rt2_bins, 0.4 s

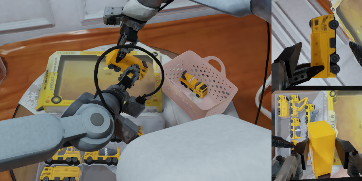R 580 -64 383, 12 35 -93, 95 -31 1, 42. L 516 -76 356, 73 -51 -45, -5 62 -78, 74. Camera -49 97 1043, 58 -20 -79, -32 -95 0

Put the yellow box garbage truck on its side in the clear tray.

0 128 129 129 128 128 126 255 128 127 128 128 128 128 66
